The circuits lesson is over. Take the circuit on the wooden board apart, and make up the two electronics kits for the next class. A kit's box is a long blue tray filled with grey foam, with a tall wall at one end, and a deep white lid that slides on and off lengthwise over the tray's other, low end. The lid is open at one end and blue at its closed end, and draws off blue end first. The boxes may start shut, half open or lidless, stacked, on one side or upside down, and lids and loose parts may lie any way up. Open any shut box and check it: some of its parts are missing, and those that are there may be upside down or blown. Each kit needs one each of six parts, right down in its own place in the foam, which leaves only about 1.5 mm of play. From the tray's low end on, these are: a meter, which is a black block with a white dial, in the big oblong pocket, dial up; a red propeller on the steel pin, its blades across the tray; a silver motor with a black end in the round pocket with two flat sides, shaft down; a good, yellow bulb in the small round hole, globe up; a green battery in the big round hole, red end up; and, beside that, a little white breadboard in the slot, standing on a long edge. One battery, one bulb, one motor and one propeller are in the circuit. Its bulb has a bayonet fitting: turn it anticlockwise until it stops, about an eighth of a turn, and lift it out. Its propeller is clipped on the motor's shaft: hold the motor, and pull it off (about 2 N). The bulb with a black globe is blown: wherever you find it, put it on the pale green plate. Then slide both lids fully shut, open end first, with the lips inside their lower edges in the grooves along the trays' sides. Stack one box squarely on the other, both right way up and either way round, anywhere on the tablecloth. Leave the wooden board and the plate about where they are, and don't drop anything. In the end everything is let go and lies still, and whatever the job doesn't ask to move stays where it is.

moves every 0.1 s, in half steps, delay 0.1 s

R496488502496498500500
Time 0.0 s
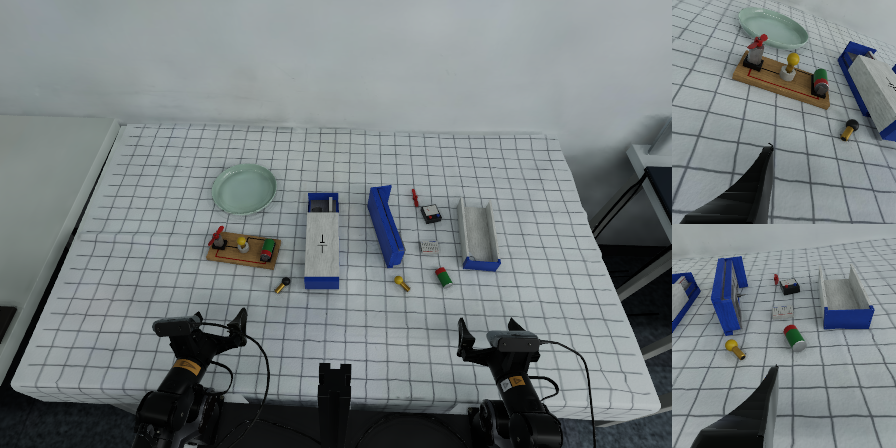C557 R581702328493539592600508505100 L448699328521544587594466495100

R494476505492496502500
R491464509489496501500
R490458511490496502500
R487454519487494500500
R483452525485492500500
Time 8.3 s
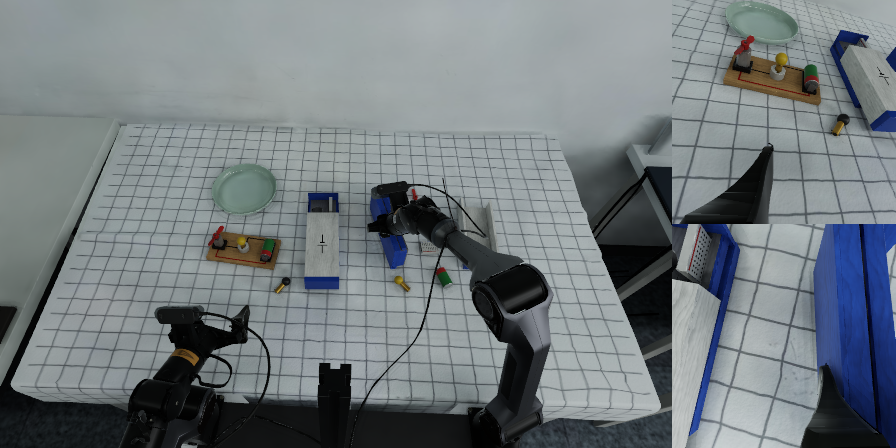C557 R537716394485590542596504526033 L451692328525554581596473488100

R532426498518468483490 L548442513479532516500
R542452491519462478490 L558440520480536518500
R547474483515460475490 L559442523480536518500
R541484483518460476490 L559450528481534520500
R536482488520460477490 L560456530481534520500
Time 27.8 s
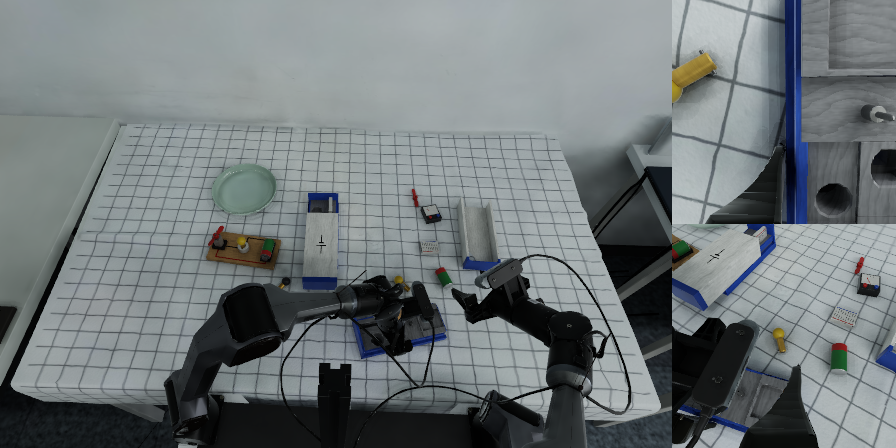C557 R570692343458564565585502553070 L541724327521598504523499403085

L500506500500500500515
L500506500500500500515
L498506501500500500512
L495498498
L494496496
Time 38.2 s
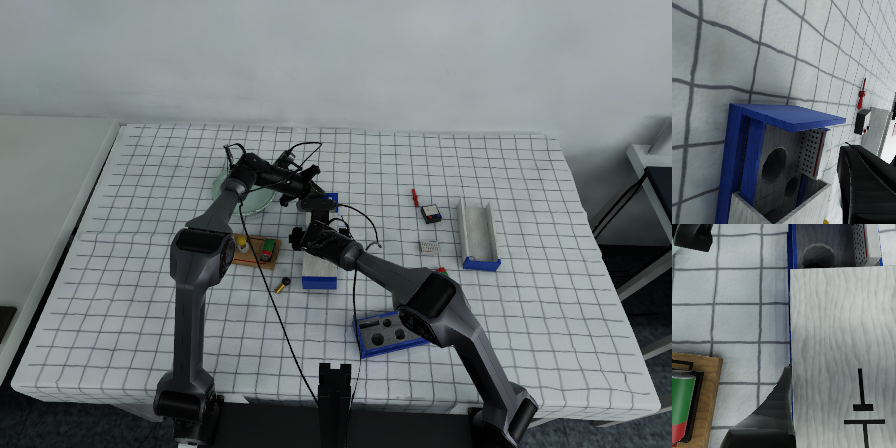C557 R495723388497587549600503501082 L496706417575564518562423518000

R501512502499500498491
R502512499
R502510499
R502512499
R502512499
R502510499
R502510499
R502510499
R502510499 L500510500499500498500
R502510499 L500518500501502497500
R502510499 L500518500
R502510499 L498522501
R502510499 L499526498
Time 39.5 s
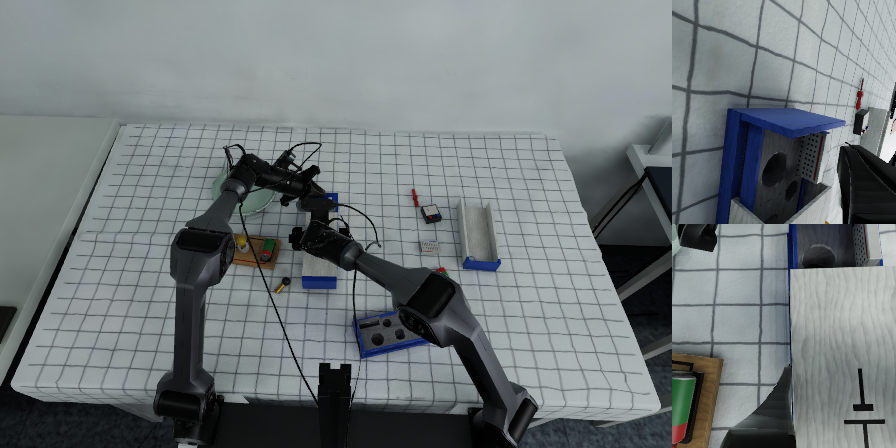C557 R495723388497587549600503501082 L496707418576563518561422516000

R502510499 L498526496
R502510499 L498528496
R502510499 L497528495
R502510499 L497526495
R502510499 L498522496
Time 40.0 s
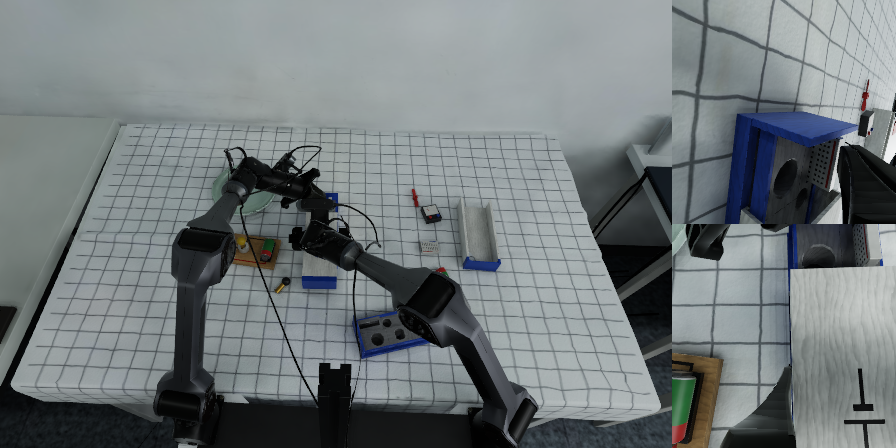C557 R495723388497587549600503501082 L496710418576563518561422516000

R502510499 L498516496
R502510499 L498514496
R502510499 L500512496
R502510499 L498512496
R502510499 L498510496
R502510499 L500510496
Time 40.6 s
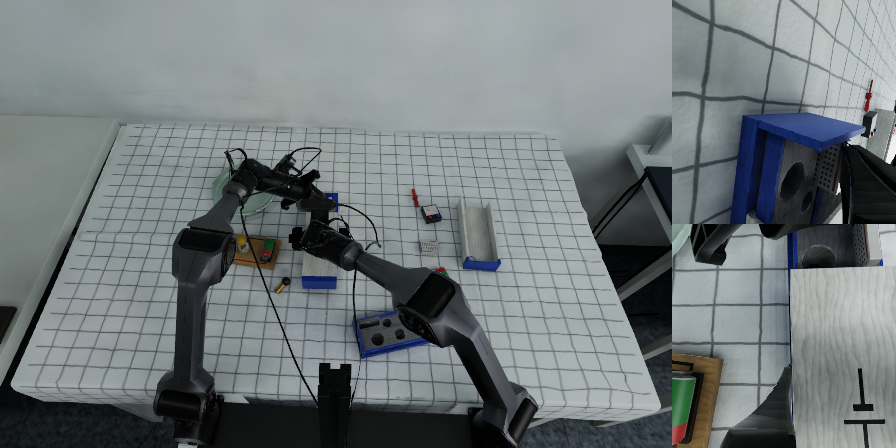C557 R495723388497587549600503501082 L496711418576563518561422516000

R502510499 L498508496
R502510499 L499504498
R502510499
R502510499
R502510499
R502510486
R502508475497500499490
R502508451
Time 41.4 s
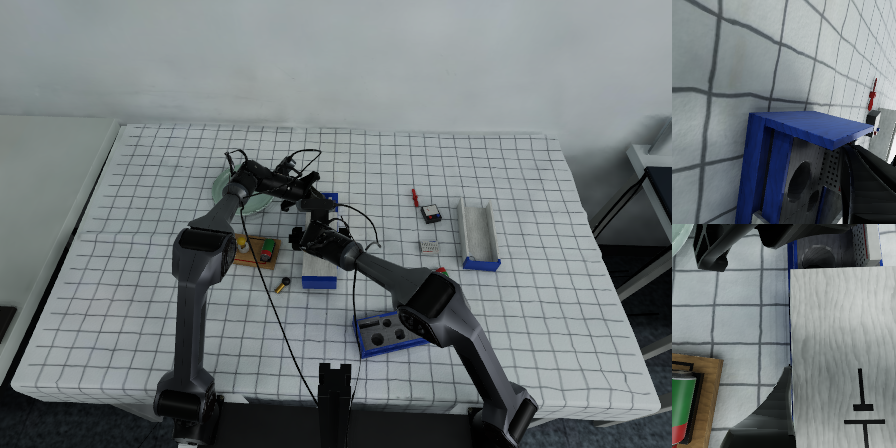C557 R495723388497587550600504501082 L496712417576563517561422517000

R505508429493500499490
R505508410490504498490
R500506401488504499490
R500504401490504498490
R502504400490504498490
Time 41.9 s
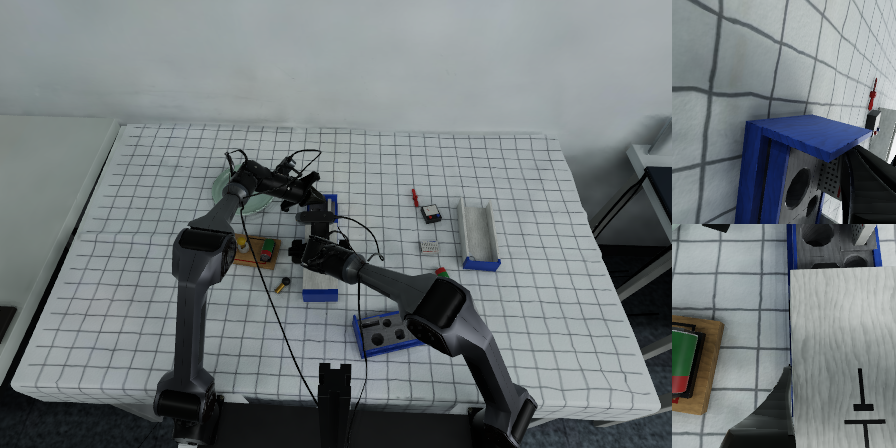C557 R495723378496587549600504502082 L496712417576563517561422517000

R504504399493504499490
R504504403493504499490
R504504428495504498490
R506502436495504498490
R506502436495504498490
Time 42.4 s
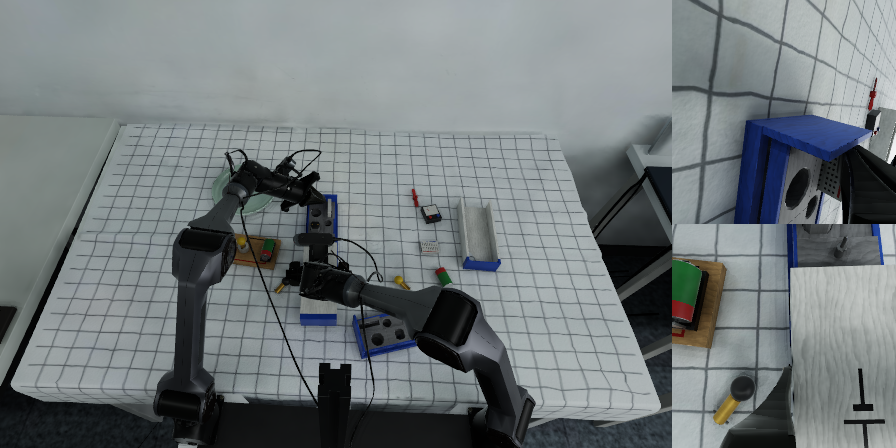C557 R494723364496587548600503501082 L496712417576563517561422517000

R506502436495502498490
R505500440496502500490
R504500447496502500490
R505500454496504500490
R507498462496504500490
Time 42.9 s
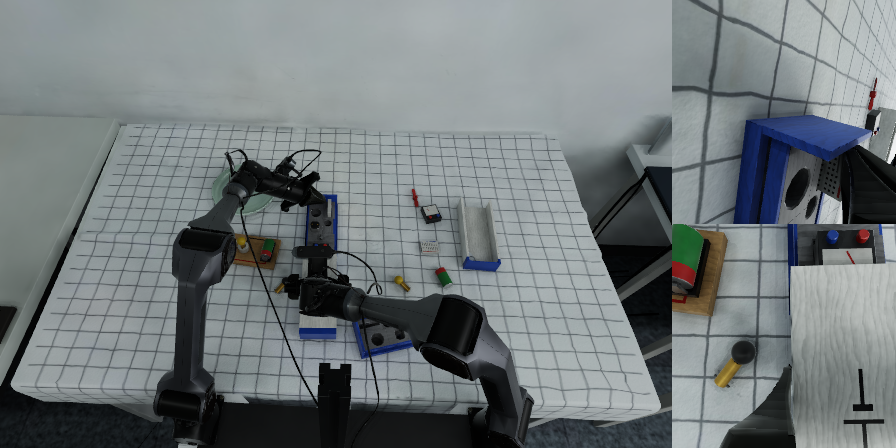C557 R494723357496587548600503502082 L496712417576563517561422517000

R507498462495504498490
R506498460495504498490
R505496458496502500490
R507496462
R507496468
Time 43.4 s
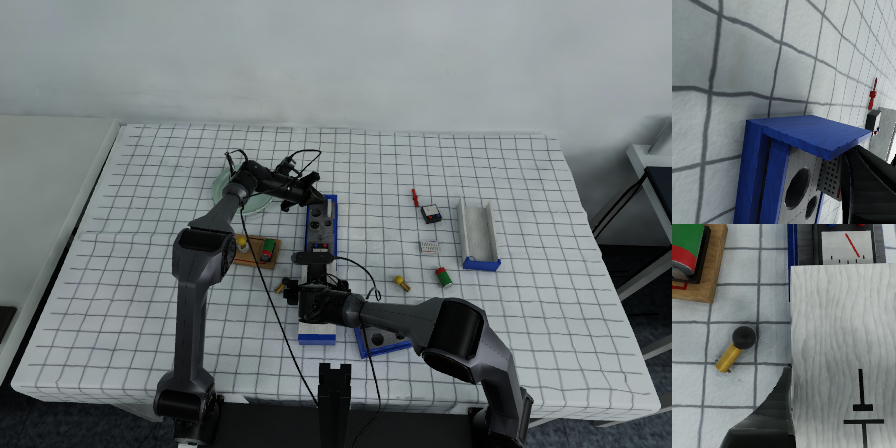C557 R494724354497588548600503502082 L496712417576563517561422517000

R507496477
R508494479
R509494481
R509494481
R503490488
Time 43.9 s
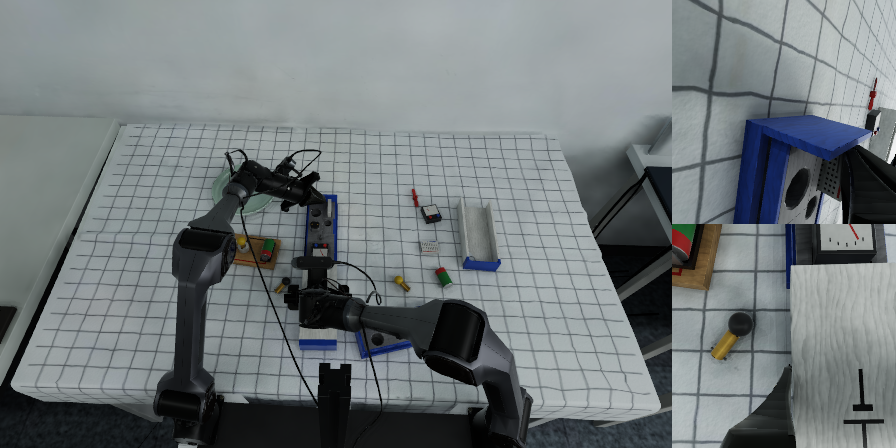C557 R495725351497588547600502502082 L496712417576563517561422517000

R501484497
R503486501
R503492503
R501496502
hold
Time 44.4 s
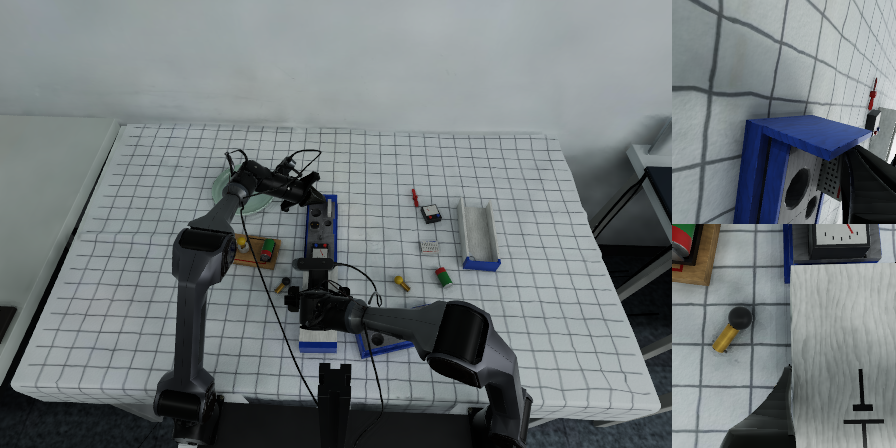C557 R495724350497589546600503501082 L496712417576563517561422517000

hold
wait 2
R499482498 L499484498
R500464496 L500468496
R503456501 L499448494
R505458506 L499430489
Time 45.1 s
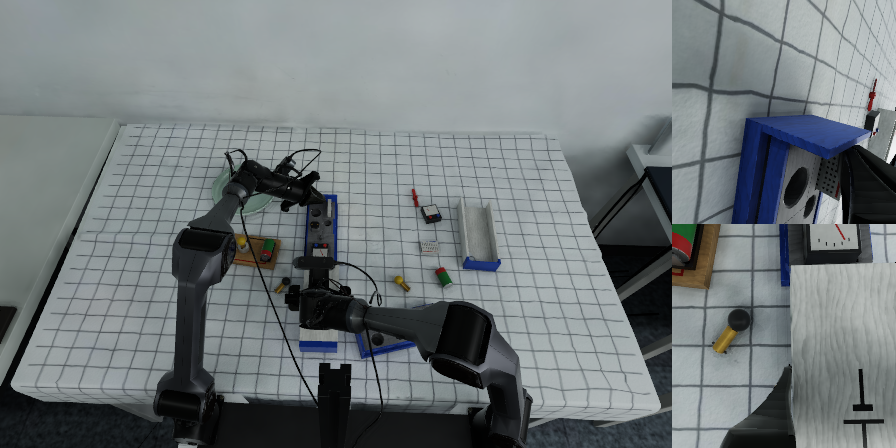C557 R495721350497589546600503500082 L496711417576563518560422518000

R510462517500496500490 L495430480506504504500
R516462526 L490442469507508506500
R523458540500494500490 L478452448514512511500
R530454550500494500490 L468460431518514516500
R525464544500494500490 L472472440516512517500
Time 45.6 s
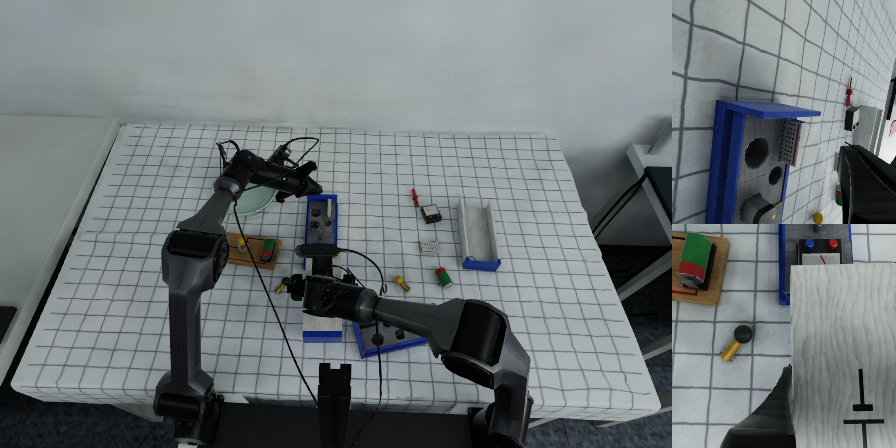C557 R497712353496589546600503503082 L494698413574564521563423513000

R528468551500492500490 L469474442521512517540
R531472558500492500490 L463478434524512520540
R529472559503492501490 L461482434524514520540
R533476566503490501490 L461484434526514519539
R532480573503490503490 L461486434527514521525
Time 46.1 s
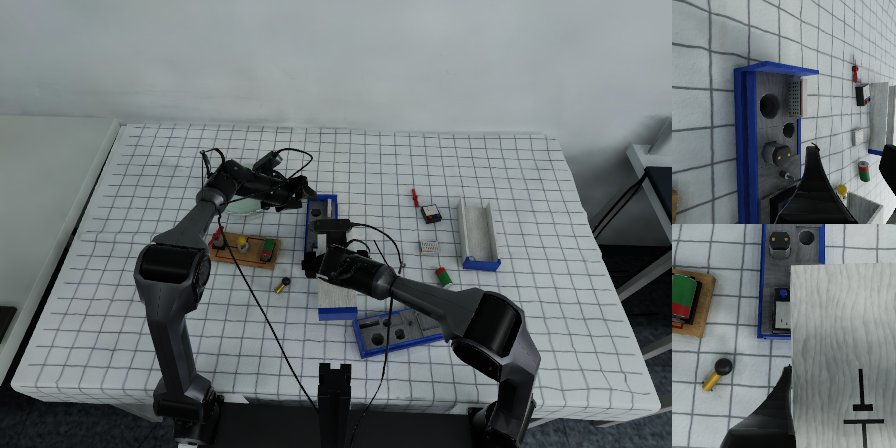C557 R505707364496589545600502506082 L487692400568568526571430498052

R530484579503488503490 L460490433527514521510
R531490582504488505490 L460490433527514521500
R531500582503488503490 L457494432527514521500
R530510583502488504490 L457494432524512520500
R529522581502488504490 L459496431524512520500
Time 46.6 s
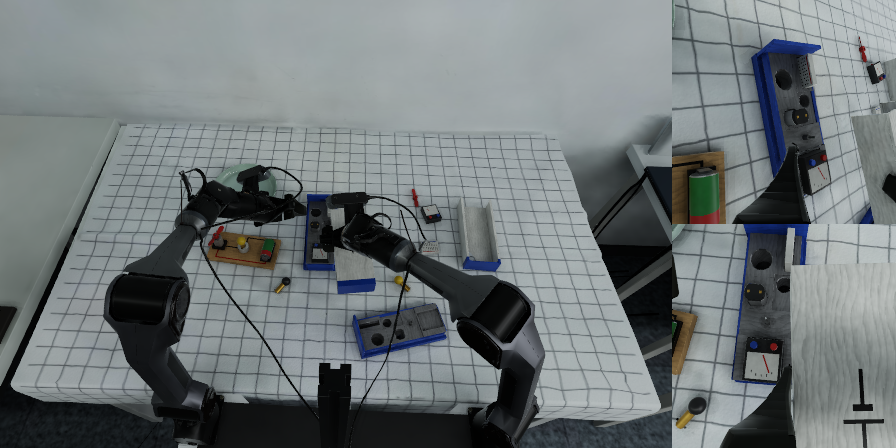C557 R513704378492589546599503512082 L479689387562571534579441481069

R529530581503488503490 L461496430526514519500
R529534581503488503490 L462498432526514519500
R527538578503488501490 L458498429527514521500
R526540576503488503490 L457496425527514521500
R519536564503490503490 L463498434524512518500
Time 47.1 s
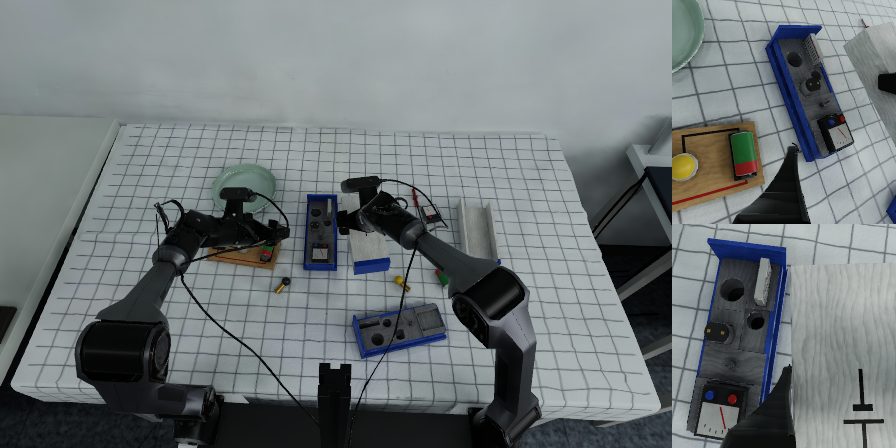C557 R521711394489589544598503518082 L470688370554571545584459464069

R517538560503492503490 L465498433524514518500
R517542560503492503490 L462500427526514519500
R516538554505492502490 L467500434524512518500
R515536546505494502490 L470500435523514516500
R509530540506494504490 L474500439520514515500
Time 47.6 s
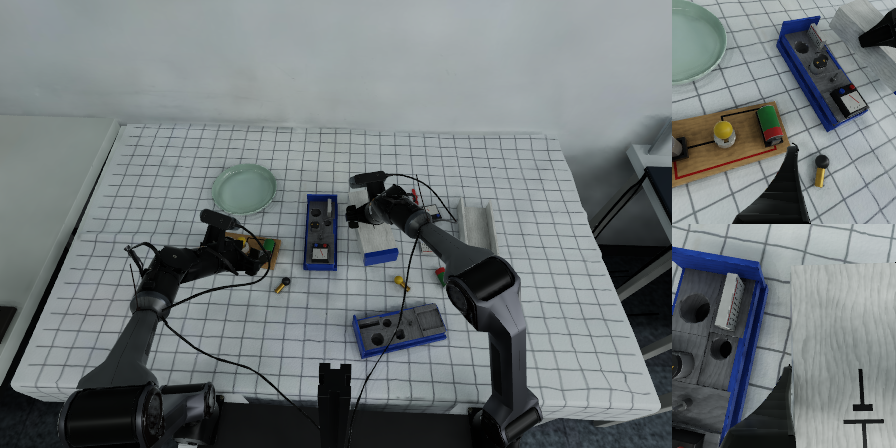C557 R526719403487589543597503522082 L462687359548569554586476454069

R505524535504496505490 L479502441517514514500
R503520531504496505490 L488504446514514511500
R502512523504498505490 L492504455510512508500
R499506518 L497502460507512506500
R498502514 L499502465506512504500
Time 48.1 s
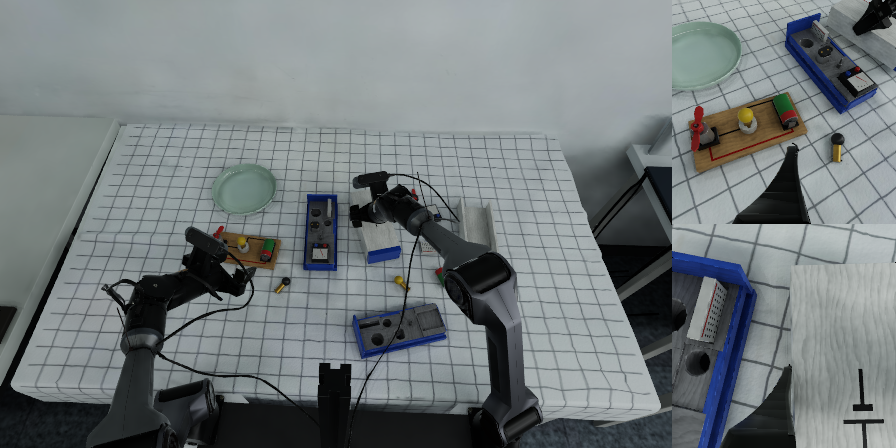C557 R527723406486589543597504524082 L456687349544566561585492448069

R498502514 L503504468505510502500
R498502514 L504504472503510503500
R498502514 L505504473503510503500
R499502512 L505504473503510503500
R499502507 L508506474503510501500
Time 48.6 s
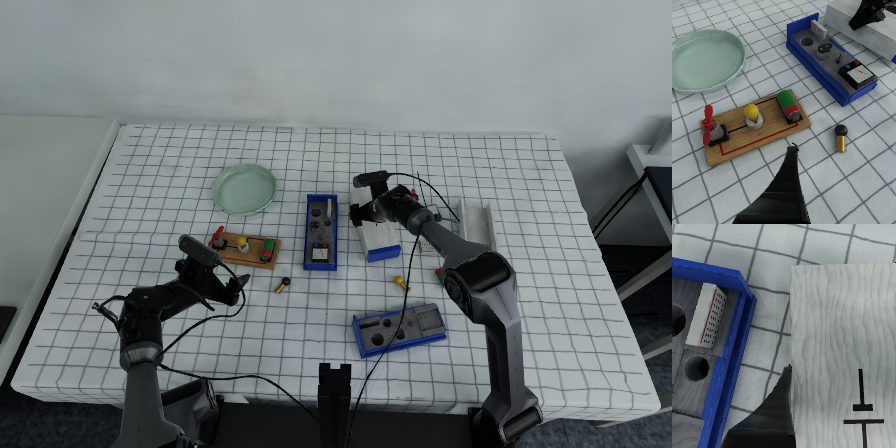C557 R527723408485588544597504525082 L453686345542565563584498446069

L510506480500508500500
L512506483499508498500
L514506487498506496500
L514506487498506496500
L515506489498506496500
